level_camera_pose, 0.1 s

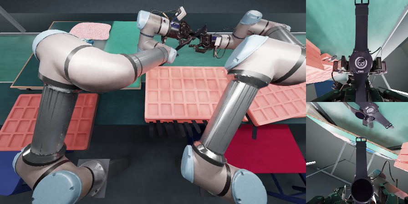R 232 465 619, -100 -3 3, -4 40 -92, 62. L 232 424 601, 94 33 10, 4 -40 92, 18. Camera 649, 0 91 40, 100 0 0
R558616405400497503496540408062 L558606400594533510504460592018

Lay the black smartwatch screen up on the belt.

R557616405400497503496540409062 L558606400594532510504460592000
